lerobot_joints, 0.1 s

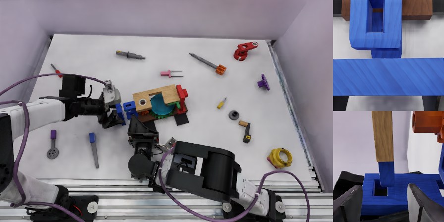R joints 74 134 54 80 77 89, 275 91 85, 100 -4 0, 0 -1 -100, 39. L joints -6 96 45 -8 52 53, 321 157 50, 24 -82 -53, -96 -28 0, 60. Camera -2 3 704, 46 -3 -89, 0 -100 3
{"right_j1.pos": 74.2, "right_j2.pos": 133.7, "right_j3.pos": 54.5, "right_j4.pos": 79.9, "right_j5.pos": 76.9, "right_j6.pos": 88.9, "right_grip.pos": 45, "left_j1.pos": -5.9, "left_j2.pos": 96.0, "left_j3.pos": 44.9, "left_j4.pos": -8.2, "left_j5.pos": 52.0, "left_j6.pos": 53.4, "left_grip.pos": 69}

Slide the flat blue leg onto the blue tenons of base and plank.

{"right_j1.pos": 70.7, "right_j2.pos": 135.3, "right_j3.pos": 56.2, "right_j4.pos": 81.2, "right_j5.pos": 72.7, "right_j6.pos": 87.3, "right_grip.pos": 46, "left_j1.pos": -5.9, "left_j2.pos": 96.0, "left_j3.pos": 44.9, "left_j4.pos": -8.2, "left_j5.pos": 52.0, "left_j6.pos": 53.4, "left_grip.pos": 22}
